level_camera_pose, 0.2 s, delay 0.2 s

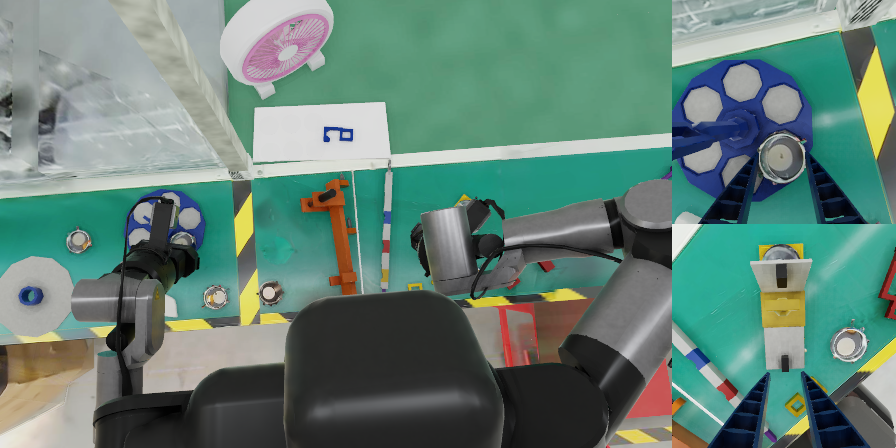R 192 1073 126, 11 98 13, 77 0 -63, 30. L -308 1110 146, 5 89 45, 99 1 -12, 44. Camera 1147, 0 99 17, 100 0 0
R548768281511598513577500437030 L423778286505589545599501488044

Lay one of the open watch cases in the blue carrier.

L423781287505589545599500488000
